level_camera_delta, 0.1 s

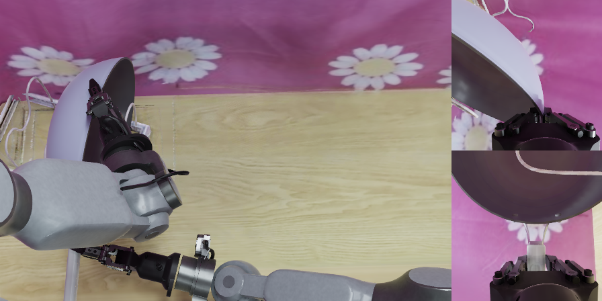R -272 1162 211, -97 -11 22, -10 99 6, 31. L -228 1022 471, -39 39 84, -32 -91 28, 6. Camera 1334, 0 95 32, 100 0 0

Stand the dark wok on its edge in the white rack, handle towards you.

R497506507500501495469 L486503509502499495494
